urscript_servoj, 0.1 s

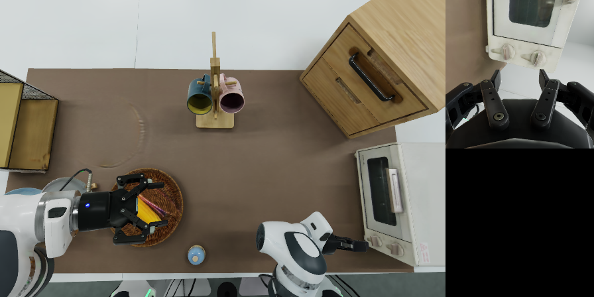R joints 34 -2 2 -148 -42 79 57, 279 -417 130, -15 -95 -26, 11 -28 95, 60. L joints -21 -23 12 -138 -66 112 84, 431 145 303, 5 -90 -42, -89 -23 38, 87. Camera 486 14 758, 16 -1 -99, -1 -100 1
servoj([0.5887, -0.0431, 0.0403, -2.5834, -0.7353, 1.3830, 0.9866]) # right
rq_move(79) # right
servoj([-0.3721, -0.3947, 0.2035, -2.4155, -1.1474, 1.9461, 1.4603]) # left
rq_move(0) # left

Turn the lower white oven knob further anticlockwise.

servoj([0.5909, -0.0480, 0.0416, -2.5860, -0.7352, 1.3835, 0.9867]) # right
rq_move(81) # right
rq_move(1) # left
